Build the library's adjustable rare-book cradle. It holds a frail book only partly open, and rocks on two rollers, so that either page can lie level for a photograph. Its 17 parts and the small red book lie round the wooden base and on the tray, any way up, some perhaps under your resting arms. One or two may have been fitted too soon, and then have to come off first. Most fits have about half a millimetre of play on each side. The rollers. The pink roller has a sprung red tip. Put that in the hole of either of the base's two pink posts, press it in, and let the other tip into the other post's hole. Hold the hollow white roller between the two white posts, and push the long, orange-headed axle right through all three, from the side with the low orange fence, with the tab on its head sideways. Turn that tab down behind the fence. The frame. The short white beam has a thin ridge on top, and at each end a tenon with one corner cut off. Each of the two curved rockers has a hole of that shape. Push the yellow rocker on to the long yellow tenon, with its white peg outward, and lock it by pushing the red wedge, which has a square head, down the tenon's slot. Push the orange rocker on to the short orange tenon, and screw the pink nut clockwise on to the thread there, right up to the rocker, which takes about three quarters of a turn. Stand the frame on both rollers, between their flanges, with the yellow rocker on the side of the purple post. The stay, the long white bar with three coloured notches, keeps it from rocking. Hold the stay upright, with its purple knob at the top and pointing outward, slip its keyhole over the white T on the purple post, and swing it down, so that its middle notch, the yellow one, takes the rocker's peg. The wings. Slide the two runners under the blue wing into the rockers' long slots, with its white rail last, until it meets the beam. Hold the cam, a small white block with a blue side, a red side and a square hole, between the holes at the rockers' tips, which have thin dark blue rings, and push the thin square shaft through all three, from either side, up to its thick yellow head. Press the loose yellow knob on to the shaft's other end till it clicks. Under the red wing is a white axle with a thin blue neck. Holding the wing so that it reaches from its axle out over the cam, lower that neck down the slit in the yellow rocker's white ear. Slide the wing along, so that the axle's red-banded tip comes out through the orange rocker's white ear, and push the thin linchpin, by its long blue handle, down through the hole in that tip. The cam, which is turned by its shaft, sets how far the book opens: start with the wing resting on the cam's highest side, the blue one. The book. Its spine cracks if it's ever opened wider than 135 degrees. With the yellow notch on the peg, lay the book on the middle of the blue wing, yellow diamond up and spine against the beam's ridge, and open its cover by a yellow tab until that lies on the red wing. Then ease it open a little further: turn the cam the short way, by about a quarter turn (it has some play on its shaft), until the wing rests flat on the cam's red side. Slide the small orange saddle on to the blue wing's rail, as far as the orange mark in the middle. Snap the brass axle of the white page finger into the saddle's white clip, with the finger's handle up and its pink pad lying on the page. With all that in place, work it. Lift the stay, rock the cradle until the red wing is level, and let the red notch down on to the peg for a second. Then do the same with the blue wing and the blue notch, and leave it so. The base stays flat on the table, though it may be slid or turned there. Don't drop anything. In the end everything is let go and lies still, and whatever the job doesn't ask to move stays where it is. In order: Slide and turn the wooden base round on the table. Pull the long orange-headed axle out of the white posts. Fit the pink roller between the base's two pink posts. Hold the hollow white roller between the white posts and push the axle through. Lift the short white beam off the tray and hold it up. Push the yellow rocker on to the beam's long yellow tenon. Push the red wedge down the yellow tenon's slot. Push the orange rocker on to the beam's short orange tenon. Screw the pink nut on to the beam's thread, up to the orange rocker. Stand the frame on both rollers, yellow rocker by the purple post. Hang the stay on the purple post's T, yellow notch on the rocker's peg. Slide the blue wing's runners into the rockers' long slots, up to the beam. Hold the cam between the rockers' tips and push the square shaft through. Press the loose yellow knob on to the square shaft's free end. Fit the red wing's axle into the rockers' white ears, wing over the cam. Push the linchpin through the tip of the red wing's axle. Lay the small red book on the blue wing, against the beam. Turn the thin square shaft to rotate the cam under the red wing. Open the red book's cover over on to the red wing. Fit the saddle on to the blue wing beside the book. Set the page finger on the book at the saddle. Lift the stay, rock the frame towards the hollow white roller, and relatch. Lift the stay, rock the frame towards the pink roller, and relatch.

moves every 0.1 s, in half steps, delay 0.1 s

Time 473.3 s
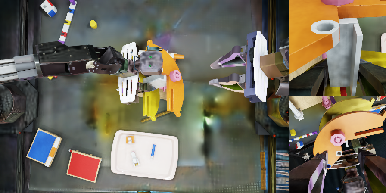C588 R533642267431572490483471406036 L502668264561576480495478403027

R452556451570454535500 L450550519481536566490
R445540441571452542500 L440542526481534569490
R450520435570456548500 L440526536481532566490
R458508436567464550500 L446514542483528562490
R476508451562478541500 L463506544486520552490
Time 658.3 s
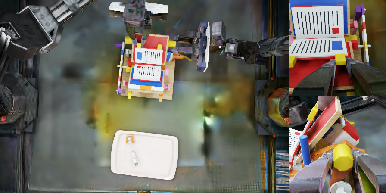C588 R511681296400499510509524597022 L491671292493568427401501510011

L499496488
L500496490
L499498491
L499498491
L500498493
L500498493
L500500493
L501498492
L501498492
L500498493
L500498493
L500500493
L500500497500502500514
L500500500500500500510
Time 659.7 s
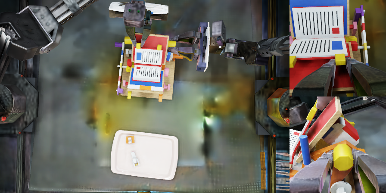C588 R511681296400499510509524597022 L490670292493568427401500510012

L500498500500500500506
L498498511
L497500520
L495498521500494497500
L498496521500494497500
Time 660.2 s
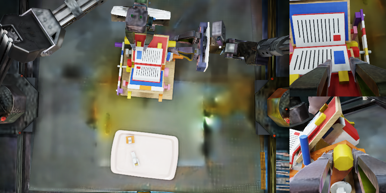C588 R511681296400499510509524597022 L491671289490568427401499513020

L497496520500494497500
L496496515
L499494508
L500496500
L502496499
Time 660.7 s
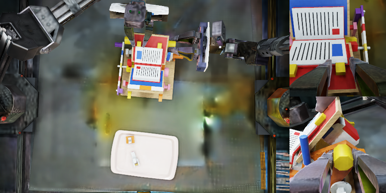C588 R511681296400499510509524597022 L490671291492568427401500510020

L502496499
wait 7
L500484473506498505511
L501472447513498511511
R500500500509498499490 L491456403524496519507
R501500502520500497490 L482450367533496525500
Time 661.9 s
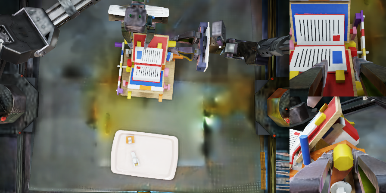C588 R511681296400499510509524597022 L490667287492571430400496507031

R500498503539500496490 L465454354539494523500
R500498503551500495490 L451466355543494521500
R500498503562500494490 L445498364546492516500
R500496503567500493490 L446526369551490512500
R501496502569500492490 L468566372552492504500
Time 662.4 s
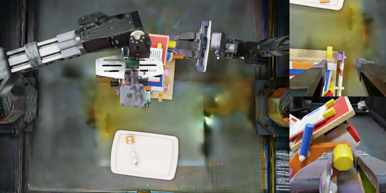C588 R511681297400499509509487599022 L482658256484588455402480497032

R500496500569500492490 L490592378555496497500
R500496500567500493490 L511612386549502489500
R501498502567500493490 L522620387543506484500
R502500499567500493490 L521616403534508482500
R502500499567500493490 L515614415528510484500
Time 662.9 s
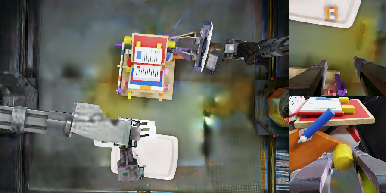C588 R510681297400500509507435576022 L482674229492599489401491489032

R502498499562500494490 L505598452519506491500
R502500499559500492490 L500584483510504497500
R500500497548498495490 L498558504507500502500
R503502498541500495490 L498540507504500505500
R503500498526500496490 L495530506504500505500
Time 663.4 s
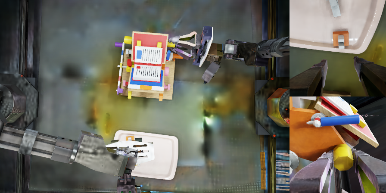C588 R510681298400500509503407537022 L483687219500600498400500492032

R502504496515500497490 L495528506504500505500
R502502496 L496526508504500505500
L498526507504500505500
R502502496 L498520507
R502502496 L498512504
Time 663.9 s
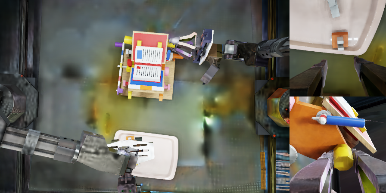C588 R510681298400501509502404527022 L483690220499600499400499492032

R502502496 L500506503
hold
hold
hold
hold
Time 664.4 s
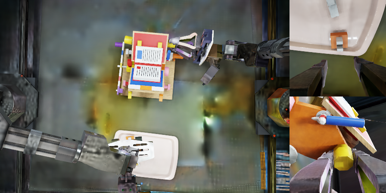C588 R510680297400501509502404527022 L483691220498600499400498492032

hold
R500502500498500501514 L500516500500498500487
R500500500498500501512 L496534501500496500487
R500502500500500500510 L496542501500496500493
R500500503 L497540500
R502498503471500504500 L499534498
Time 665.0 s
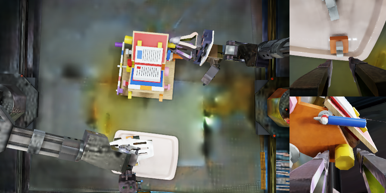C588 R511681297400502509501404527033 L482696220498600499400498491019

R502498503440500506500 L499532498
R501496504407502508500 L499526498
R500496507391502510500 L500520500
R501494509384502511500 L497516500
R500492510384502511500 L497514500
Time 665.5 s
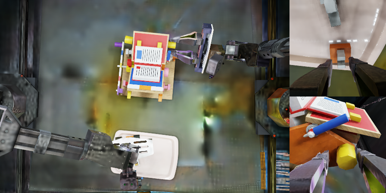C588 R511682295400502507505441580034 L483702220498600499400498491019

R497490510389502511500 L497512500
R493488510394502511500 L500510500
R493488510421502511500 L500508500
R493490510446502507500 L497506500
R494492512476502505500
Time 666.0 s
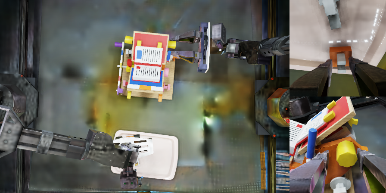C588 R511681295400502507507521597034 L483704220498600499400498491019

R494492512495500504500
R495494511
R497492512
R497494512
R495494514
